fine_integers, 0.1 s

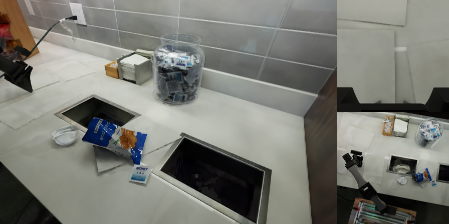R 348 341 16, 54 -3 -84, 0 -100 4, 38. Camera 165 -571 410, 66 44 -60, 57 -82 3
34781,34142,1556,29839,122,8669,3847

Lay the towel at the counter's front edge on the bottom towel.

34927,34174,1257,29954,19,8931,3974
